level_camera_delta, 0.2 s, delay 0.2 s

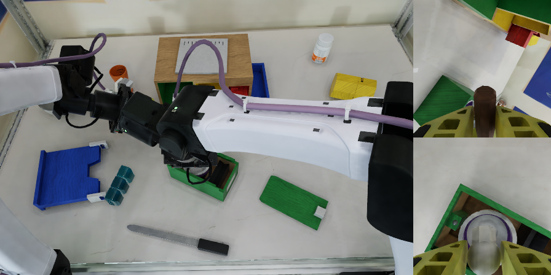R -54 527 301, -1 91 41, 100 1 1, 25. L -140 512 390, 83 54 13, 46 -80 39, 15. Camera 619, -4 84 54, 100 5 0

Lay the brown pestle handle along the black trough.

R501505499499500498475 L500500500500500500485
